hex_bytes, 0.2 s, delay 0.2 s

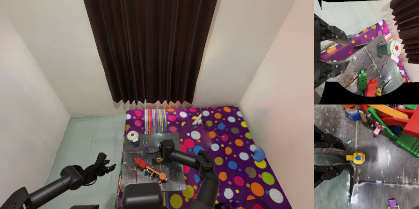R 86 1292 523, 0 100 1, -8 -1 100, 35. L -306 1182 429, 32 76 56, 87 0 -50, 51. Camera 1335, 2 76 65, 100 -2 0

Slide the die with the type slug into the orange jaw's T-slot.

8007FB849800800800B4F800800800800800800888
